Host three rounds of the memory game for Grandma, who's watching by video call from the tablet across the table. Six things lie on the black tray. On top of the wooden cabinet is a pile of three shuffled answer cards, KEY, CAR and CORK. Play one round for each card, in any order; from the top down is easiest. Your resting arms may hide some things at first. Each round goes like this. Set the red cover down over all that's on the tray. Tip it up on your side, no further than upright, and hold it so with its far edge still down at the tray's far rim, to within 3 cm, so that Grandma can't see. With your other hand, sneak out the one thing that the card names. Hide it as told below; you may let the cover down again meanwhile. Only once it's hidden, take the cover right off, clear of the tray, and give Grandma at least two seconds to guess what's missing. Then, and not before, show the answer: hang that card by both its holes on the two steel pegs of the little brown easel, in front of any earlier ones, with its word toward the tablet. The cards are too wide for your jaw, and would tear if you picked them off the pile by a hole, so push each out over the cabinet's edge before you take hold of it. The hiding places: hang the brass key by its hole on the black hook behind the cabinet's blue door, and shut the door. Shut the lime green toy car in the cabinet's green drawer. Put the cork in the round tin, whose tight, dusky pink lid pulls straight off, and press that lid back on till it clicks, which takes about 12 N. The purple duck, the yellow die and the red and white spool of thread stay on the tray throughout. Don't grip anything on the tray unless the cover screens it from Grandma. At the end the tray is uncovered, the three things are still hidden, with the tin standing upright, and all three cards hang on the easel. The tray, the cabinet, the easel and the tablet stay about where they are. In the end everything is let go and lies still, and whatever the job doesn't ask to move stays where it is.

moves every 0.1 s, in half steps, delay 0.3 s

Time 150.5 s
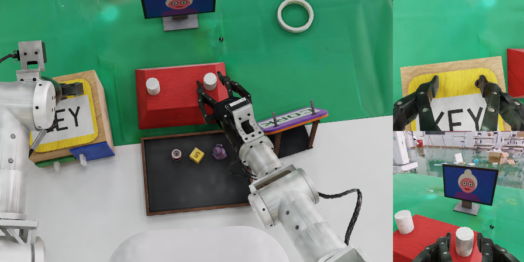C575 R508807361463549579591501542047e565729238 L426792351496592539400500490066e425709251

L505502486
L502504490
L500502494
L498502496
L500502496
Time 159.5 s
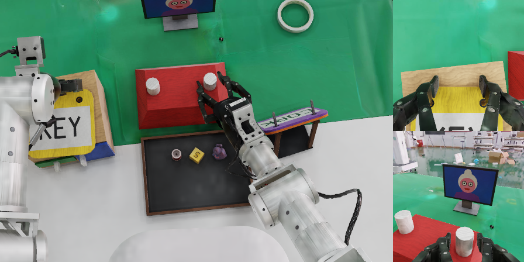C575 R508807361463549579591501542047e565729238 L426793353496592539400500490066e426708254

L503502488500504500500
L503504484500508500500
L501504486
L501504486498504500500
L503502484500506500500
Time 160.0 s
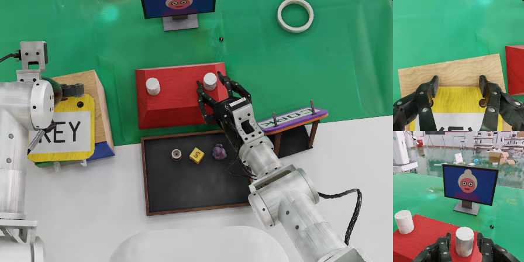C575 R508807361463549579591501542047e565729238 L427793351498592539400500495066e425709251

L501502486
L498504490
L498502496
hold
hold
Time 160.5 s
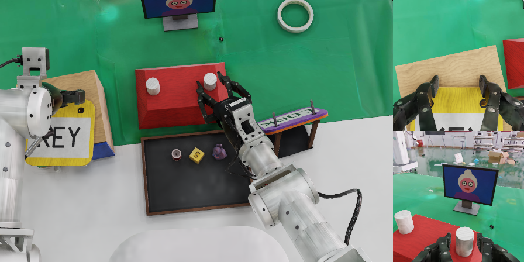C575 R508807361463549579591501542047e565729238 L428793348500592539400500500066e423711249

hold
hold
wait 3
L500480500
L500460500502502502500
L502452494515512515493
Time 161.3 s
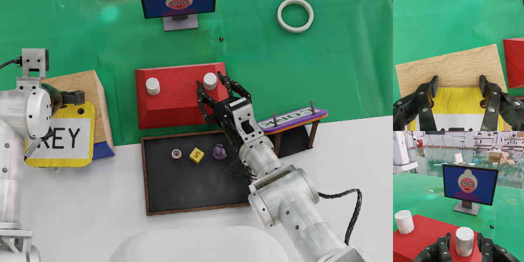C575 R508807361463549579591501542047e565729238 L428793348500592539400500500066e423711248

L503456482525522527493
L515474445524530537487
L519474429524532541490
L530482407522532545486
L533490397520530547490
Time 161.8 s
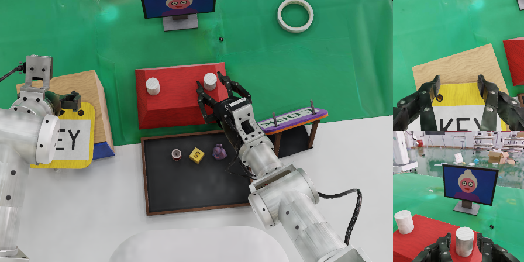C575 R508807361463549579591501542047e565729238 L426784344491587549401485508060e419714238

L543504390512530547485
L537512388508526548489
L533524393506522550485
L535538400502520550490
L526550421498516550492
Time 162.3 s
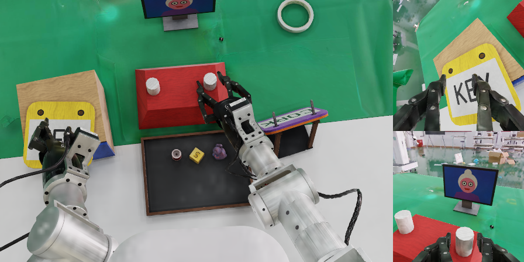C575 R508807361463549579591501542047e565729238 L429779322470566569423441523040e417721210

L517554441498512550500
L506558468498508550500
L501564484496506550500
L498536500499504530500
L502512502500502510500
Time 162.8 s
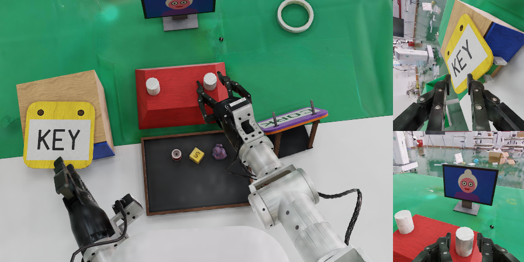C575 R508807361463549579591501542047e565729238 L432787304453545576461412528027e427725196

L502496506e506500494
L504496506
hold
L504500502
hold
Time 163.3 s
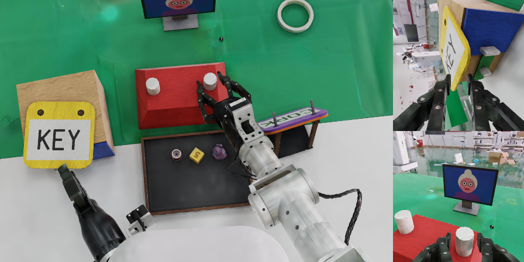C575 R508807361463549579591501542047e565729238 L431793303447537576478407530027e435728197

hold
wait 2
L489506514
L479514527
L474514531
L475512527
